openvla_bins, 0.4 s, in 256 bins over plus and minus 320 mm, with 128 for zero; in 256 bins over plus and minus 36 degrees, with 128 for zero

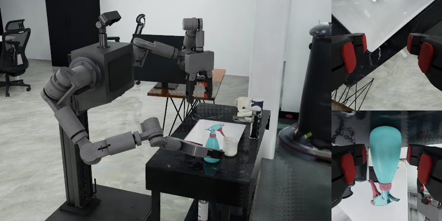R 220 202 1888, 57 17 81, -78 -22 59, 106. L 201 -68 2291, 1 94 33, -89 16 -43, 106. Camera 891, 0 -94 -34

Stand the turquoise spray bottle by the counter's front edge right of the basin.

129 128 129 128 128 128 255 128 128 128 128 128 128 255
